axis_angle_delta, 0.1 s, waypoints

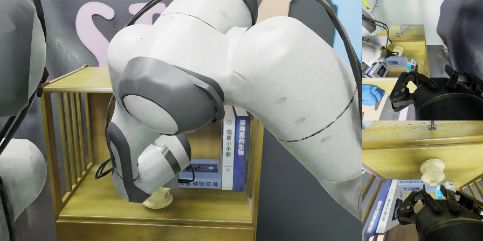R 516 77 111, 67 -3 -74, 5 100 1, 52. L 346 369 388, 46 1 -89, 0 100 1, 88. Camera -426 -48 566, 96 6 -29, 6 -100 0

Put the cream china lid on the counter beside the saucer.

right position: 1.9 0.5 -1.6; rotation: -0.71 -0.65 0.26 1.1; gripper: 5.2
left position: 0.0 0.0 0.0; rotation: 0.63 0.62 0.47 0.1; gripper: 8.7
